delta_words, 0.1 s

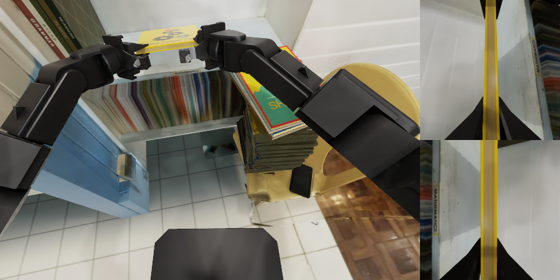R -38 323 508, -57 32 76, -8 -94 34, 15. L -183 324 479, 53 25 81, 7 94 -34, 15. Base. Camera 445, -1 87 50, 100 1 0

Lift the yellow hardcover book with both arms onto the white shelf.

R left 20 down 6 away 17 tipaway 0 close 15 L left 21 down 7 away 18 tipaway 0 close 15 B500500501
